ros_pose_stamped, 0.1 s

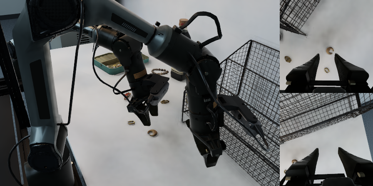R 315 -412 89, 17 -6 -98, -34 -94 0, 59. L 289 -200 52, 19 -24 -95, -83 -56 -2, 43. Camera -8 -715 507, 38 76 -53, 89 -45 0
right_pose: {position: {x: 0.3152, y: -0.4115, z: 0.0893}, orientation: {x: 0.981, y: -0.170, z: 0.091, w: 0.016}}
right_gripper: {position: 0.0588}
left_pose: {position: {x: 0.2887, y: -0.1998, z: 0.0517}, orientation: {x: 0.871, y: -0.466, z: 0.140, w: 0.062}}
left_gripper: {position: 0.0433}

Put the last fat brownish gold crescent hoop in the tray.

right_pose: {position: {x: 0.3155, y: -0.4114, z: 0.0896}, orientation: {x: 0.981, y: -0.170, z: 0.091, w: 0.015}}
right_gripper: {position: 0.0595}
left_pose: {position: {x: 0.2883, y: -0.2090, z: 0.0507}, orientation: {x: 0.880, y: -0.448, z: 0.144, w: 0.069}}
left_gripper: {position: 0.0445}
